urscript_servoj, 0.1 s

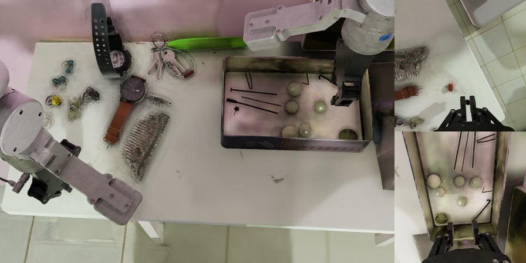R joints 117 37 -117 -86 32 45 77, 457 -179 85, 0 0 -100, 100 -5 0, 30. L joints -126 55 128 -119 -23 25 -72, 326 214 40, 0 -1 -100, -89 46 -1, 6. Camera 138 -6 708, 37 4 -93, 2 -100 -4
servoj([2.0409, 0.6377, -2.0506, -1.5041, 0.5602, 0.7890, 1.3486]) # right
rq_move(147) # right
servoj([-2.1936, 0.9542, 2.2273, -2.0754, -0.4007, 0.4447, -1.2498]) # left
rq_move(232) # left

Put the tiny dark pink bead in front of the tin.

rq_move(150) # right
servoj([-2.1266, 0.7665, 2.1263, -2.0657, -0.5161, 0.5872, -1.1812]) # left
rq_move(255) # left
